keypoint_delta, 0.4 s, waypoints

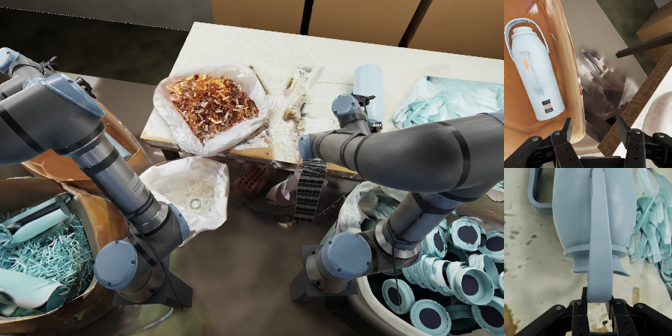R 450 917 663, 56 80 22, 83 -54 -15, 26. L -654 873 796, 26 92 30, 76 -39 53, 63. Camera 998, 0 87 49, 100 0 0

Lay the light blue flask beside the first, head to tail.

R488370507513491495471519505 L656443440524465525499482574
